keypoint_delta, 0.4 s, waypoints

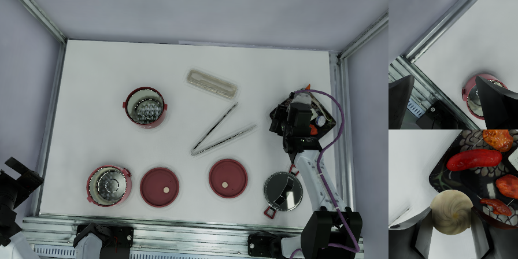R 322 928 223, 15 78 60, 98 -1 -22, 50. L -489 753 2, -43 77 47, 73 0 68, 89. Camera 1009, 0 98 21, 100 0 0

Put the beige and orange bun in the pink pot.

R373464443471489493390490536 L500500500503500503497500497
